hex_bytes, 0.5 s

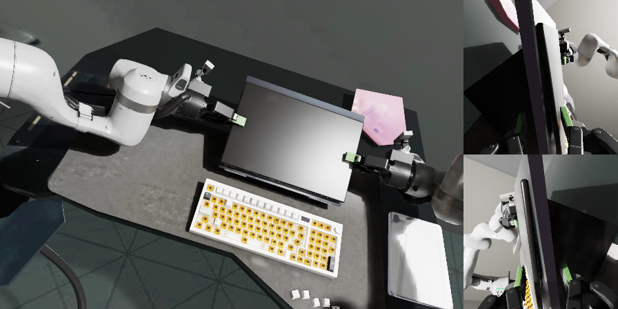R 519 752 552, -93 18 32, 30 87 39, 51. L 212 759 624, 97 18 -13, 10 -87 -48, 50. Camera 864, 21 81 55, 97 -25 0

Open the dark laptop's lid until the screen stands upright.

7DE7E15DE7F58018006D57F48265D3800800800639
